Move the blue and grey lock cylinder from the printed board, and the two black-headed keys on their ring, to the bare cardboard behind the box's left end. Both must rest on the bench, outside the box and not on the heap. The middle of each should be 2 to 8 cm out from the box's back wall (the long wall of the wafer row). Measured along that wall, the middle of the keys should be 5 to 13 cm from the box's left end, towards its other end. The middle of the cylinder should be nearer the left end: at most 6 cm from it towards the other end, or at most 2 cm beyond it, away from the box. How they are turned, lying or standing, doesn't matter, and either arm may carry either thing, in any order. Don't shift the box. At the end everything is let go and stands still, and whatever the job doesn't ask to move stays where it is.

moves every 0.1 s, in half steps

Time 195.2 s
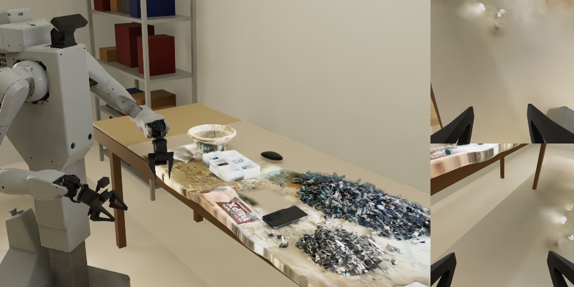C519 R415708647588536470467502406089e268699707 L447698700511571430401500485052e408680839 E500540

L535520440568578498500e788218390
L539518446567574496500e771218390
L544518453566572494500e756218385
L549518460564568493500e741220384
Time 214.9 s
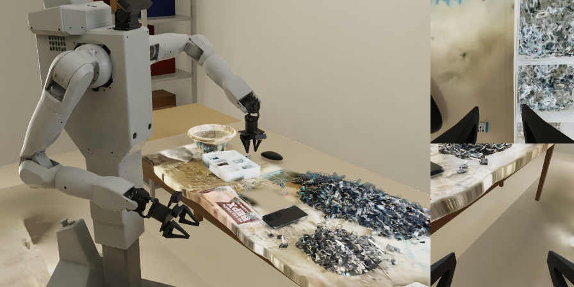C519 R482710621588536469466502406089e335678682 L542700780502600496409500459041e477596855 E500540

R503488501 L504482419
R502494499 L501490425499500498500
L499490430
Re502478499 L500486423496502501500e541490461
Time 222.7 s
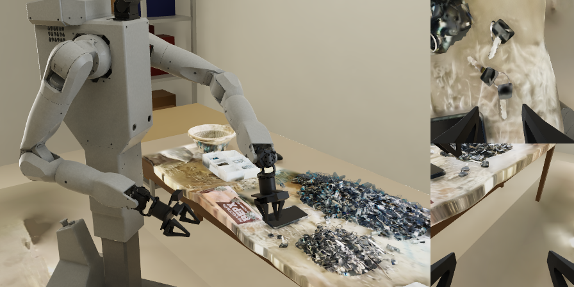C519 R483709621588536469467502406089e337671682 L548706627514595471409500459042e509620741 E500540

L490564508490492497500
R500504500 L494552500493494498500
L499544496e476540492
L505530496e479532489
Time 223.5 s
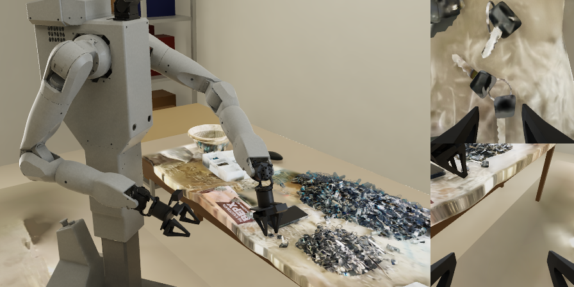C519 R483709621588536469467502406089e337671682 L549717627517593468410501456034e504628740 E500540

L498512501499500498460
L493512503501500502475
L488514502500500504482
L487512501500500504482
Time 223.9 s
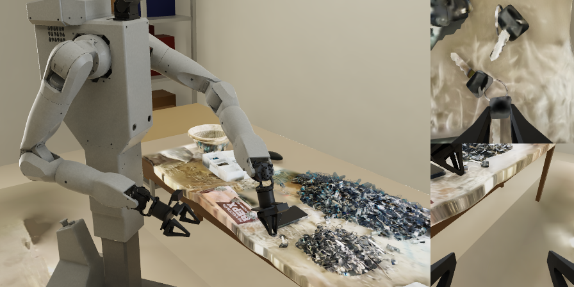C519 R483709621588536469467502406089e337671682 L550717627518593468410502456019e504628740 E500540

L488512502500500504482
L490494502
L490476502
L494448500
L506426500
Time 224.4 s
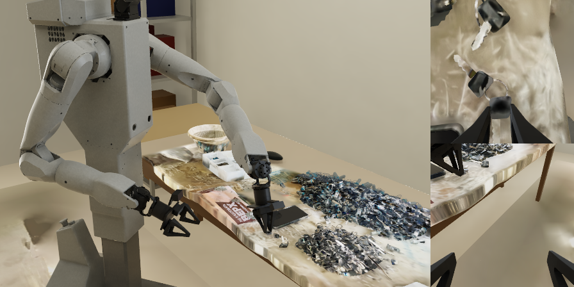C519 R483709621588536469467502406089e337671682 L545714627514594468410499456019e505628742 E500540

L515446501
L521470498
L513492499
L507498502
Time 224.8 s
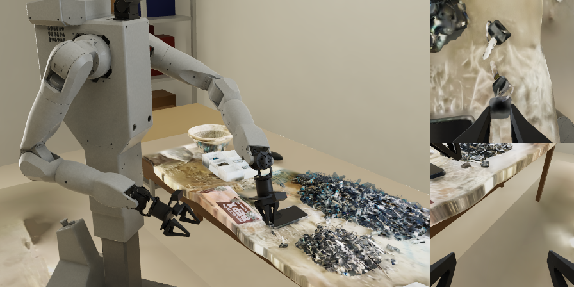C519 R483709621588536469467502406089e337671682 L547707626515593466410499456019e507625744 E500540

L507500502
L507498502
L506498500
L505500502
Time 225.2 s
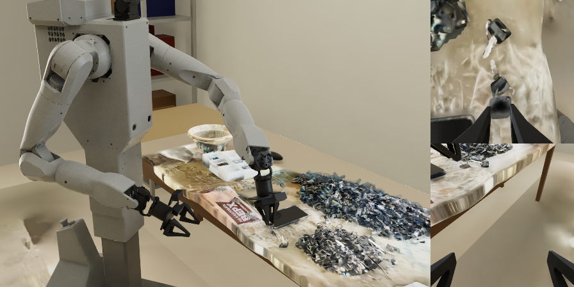C519 R483709621588536469467502406089e337671682 L547707627515593467410499456019e507625744 E500540

hold
hold
hold
hold
R499504498
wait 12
L500464522
L500428545
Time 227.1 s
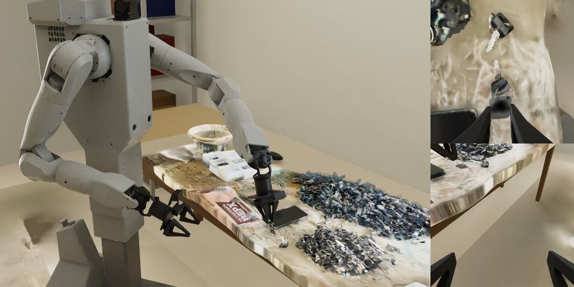C519 R483709621588536469467502406089e337671682 L546704630515594468410500456019e508624748 E500540

L506414571
L521416584e542444598
L520448586e537442591
L522466579
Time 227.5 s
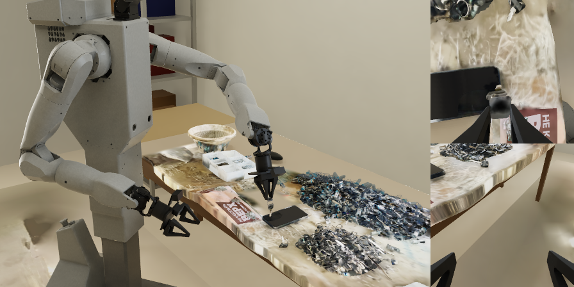C519 R483709621588536469467502406089e337671682 L548690645515594468410500456019e515616765 E500540

L522470569
L507490570500502500490
L509498574e508472565
L512502577502502499490e507470564
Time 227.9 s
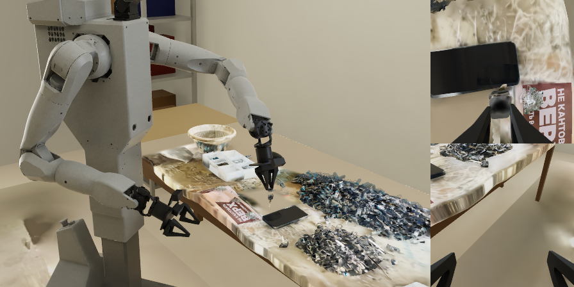C519 R483709621588536469467502406089e336671682 L549689659515594469410500457019e516611778 E500540

L520496576502502499490
L521488571
L517494573502504499490
L510504577
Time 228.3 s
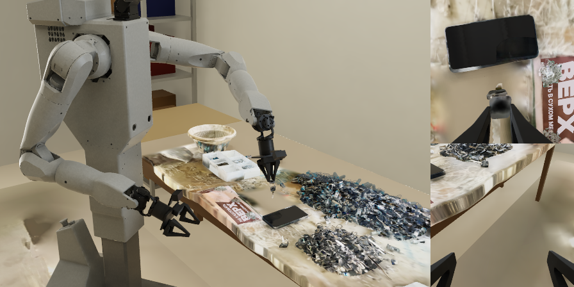C519 R483709621588536469467502406089e337671682 L552687671514594469409500459019e516607789 E500540

L515504578503502501490
L512500575503504503490
L516498575
L517496573502502499490e482496558
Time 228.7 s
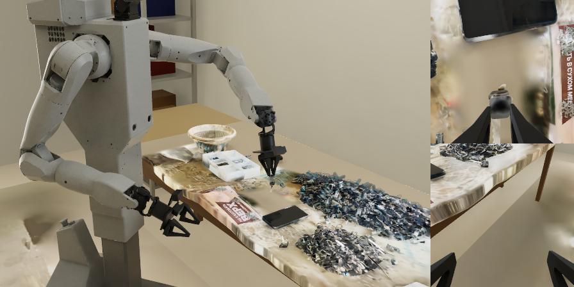C519 R483709621588536469467502406089e336671682 L554687688512595471408500462019e514603802 E500540

L513498574502502499490e479500557
L512504577503502501490
L507508579505504502490
L510504577
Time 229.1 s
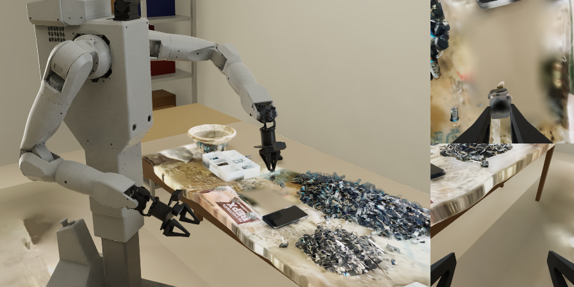C519 R483709621588536469467502406089e336671682 L556689704510596474407500464019e510601812 E500540

L515496572502502499490e475500552
L518492570502504499490e471506554
L513500574
L503514580504502505490
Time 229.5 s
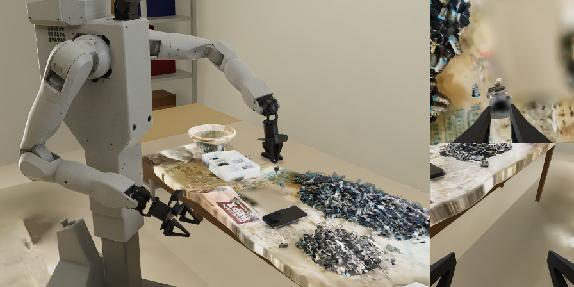C519 R483709621588536469467502406089e336671682 L560685715512596474406502466019e506599821 E500540

L503512580504504505490
L514502576e470502546
L522488569501502497490e468506544
L515498573
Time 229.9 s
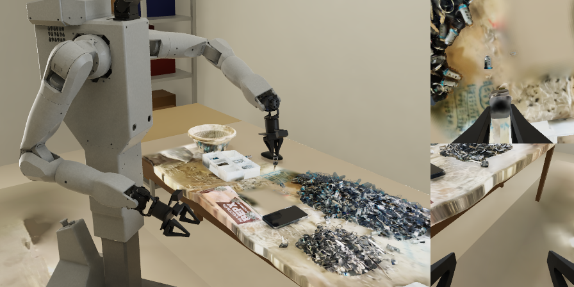C519 R483709621588536469467502406089e336671682 L562685732510597476405502468019e500598830 E500540

L500518579503504503490
L502514578503504503490
L512504575504504500490e467508538
L518496570e465512537
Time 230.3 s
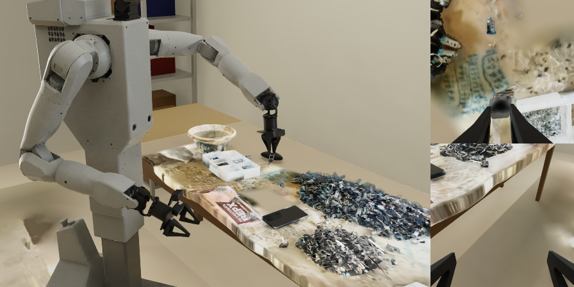C519 R483709621588536469467502406089e336671682 L562686746507597478404501472019e495596838 E500540

L509510574502502499490
L489536588505502502490
L485540585505502502490
L487534567503502501490e467514530
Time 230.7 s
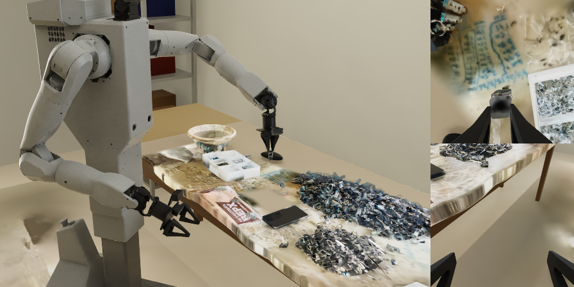C519 R483709621588536469466502406089e336671682 L561691761506598481404501474019e489596844 E500540

L487538561e465520526
R499504503 L480548559501502502490
L461568566
L461564566
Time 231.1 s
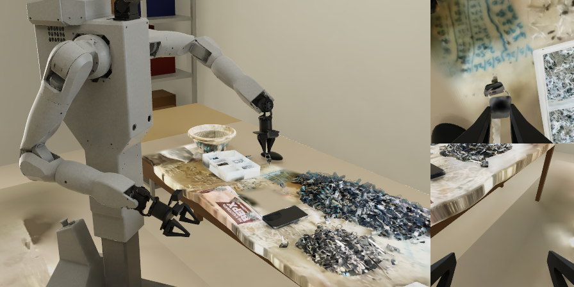C519 R483709621588536469466502406089e336671682 L557699772505598481403500475019e483598848 E500540

L474550559
L475546557e466512524
L475546557e467514521
L468554562
